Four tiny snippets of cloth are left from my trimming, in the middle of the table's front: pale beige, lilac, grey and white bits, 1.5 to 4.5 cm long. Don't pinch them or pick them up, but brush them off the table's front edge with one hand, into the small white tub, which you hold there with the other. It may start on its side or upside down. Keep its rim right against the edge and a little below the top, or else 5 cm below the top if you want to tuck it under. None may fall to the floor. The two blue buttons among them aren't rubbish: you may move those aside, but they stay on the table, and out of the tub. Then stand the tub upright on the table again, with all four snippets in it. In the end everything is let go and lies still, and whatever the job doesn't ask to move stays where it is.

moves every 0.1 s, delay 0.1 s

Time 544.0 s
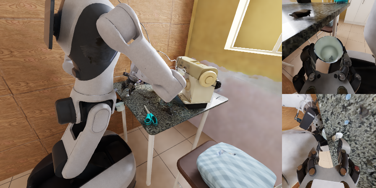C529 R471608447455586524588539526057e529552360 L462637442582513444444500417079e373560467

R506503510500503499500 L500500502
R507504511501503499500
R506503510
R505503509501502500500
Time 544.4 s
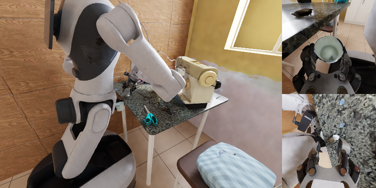C529 R472609450457587525590538523057e529552361 L462637443582513444444500417079e373560467

R504502508
R503501507501502500500e503498505
R503501507e503497505
R504502506500501499500
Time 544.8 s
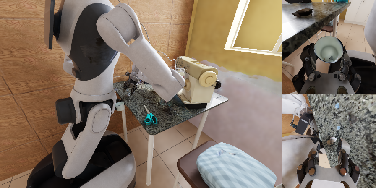C529 R474610452458587527590538521057e529552362 L461637443582513444444500417079e373560467

R503501505
R501499503
R500499502
hold
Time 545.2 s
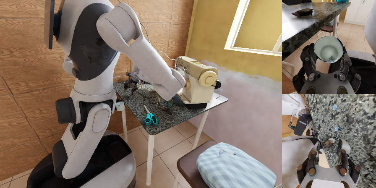C529 R475611454458587527591537520057e530552363 L461637443582513444444500417079e373560467

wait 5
R500506500
R499513499
R488510497500501501500
R478503495500500502500
